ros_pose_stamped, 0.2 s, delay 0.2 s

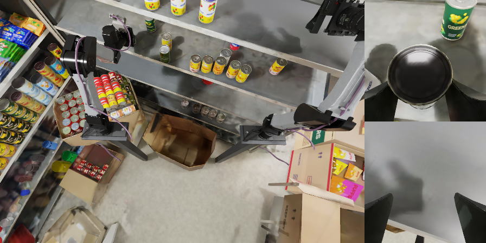R 272 -450 422, 85 -2 -53, -3 -100 -1, 87. L 543 332 75, 95 -22 -23, -23 -97 0, 58. Camera -248 24 881, 33 -1 -95, 2 -100 2
right_pose: {position: {x: 0.2720, y: -0.4499, z: 0.4225}, orientation: {x: 0.875, y: -0.016, z: 0.484, w: 0.001}}
right_gripper: {position: 0.0870}
left_pose: {position: {x: 0.5430, y: 0.3315, z: 0.0749}, orientation: {x: 0.777, y: -0.092, z: 0.618, w: 0.071}}
left_gripper: {position: 0.0579}

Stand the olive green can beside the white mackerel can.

right_pose: {position: {x: 0.2720, y: -0.4499, z: 0.4227}, orientation: {x: 0.875, y: -0.016, z: 0.484, w: 0.001}}
left_pose: {position: {x: 0.5501, y: 0.3524, z: 0.0618}, orientation: {x: 0.780, y: -0.070, z: 0.619, w: 0.056}}
left_gripper: {position: 0.0165}
